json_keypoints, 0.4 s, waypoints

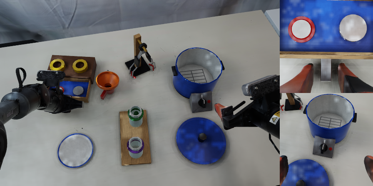R 236 -266 196, 76 11 -65, 14 -99 -1, 99. L 426 200 21, 38 -12 -92, -28 -96 0, 29. Camera -9 39 743, 50 -11 -86, -21 -98 0
{"right": {"points": [145.5, -279.2, 273.8, 228.1, -207.3, 196.8, 244.3, -325.2, 196.0]}, "left": {"points": [379.6, 214.2, 130.9, 418.7, 176.4, 21.1, 432.6, 223.8, 20.8]}}

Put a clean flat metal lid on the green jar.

{"right": {"points": [145.6, -279.3, 273.8, 228.1, -206.9, 196.9, 244.5, -325.5, 196.0]}, "left": {"points": [379.5, 212.3, 146.7, 418.2, 174.9, 36.6, 431.8, 223.2, 36.4]}}
